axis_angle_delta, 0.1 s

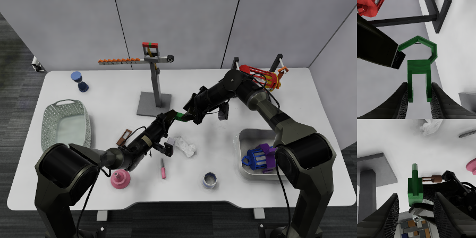R 384 -18 155, -1 62 -78, -96 21 17, 36. L 386 31 132, 77 -60 -21, -11 20 -97, 23. Camera -1 11 857, 46 0 -89, -1 -100 0

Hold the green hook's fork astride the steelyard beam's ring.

right position: -0.1 0.8 -1.3; rotation: -0.33 0.04 -0.94 0.8; gripper: 3.6
left position: 0.0 0.0 0.0; rotation: -0.96 0.28 0.10 0.1; gripper: 0.0
